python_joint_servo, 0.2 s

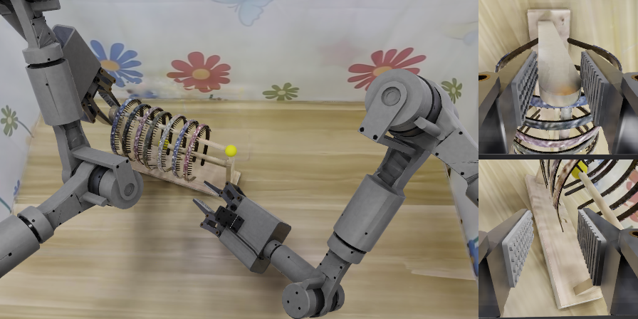R joints 2 108 -29 -105 2 83 103, 360 87 122, 63 66 -40, 77 -47 43, 32. L joints 8 112 -127 -84 26 142 -74, 497 297 199, 10 -17 -98, 96 -26 14, 32. Camera 29 -3 878, 48 4 -87, 7 -100 0
right.servo_j([0.035, 1.888, -0.498, -1.833, 0.027, 1.456, 1.799])
right.gripper.move(0.032)
left.servo_j([0.148, 1.955, -2.219, -1.474, 0.462, 2.474, -1.286])
left.gripper.move(0.032)

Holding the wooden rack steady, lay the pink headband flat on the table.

right.servo_j([0.036, 1.886, -0.498, -1.792, 0.029, 1.416, 1.799])
left.gripper.move(0.028)
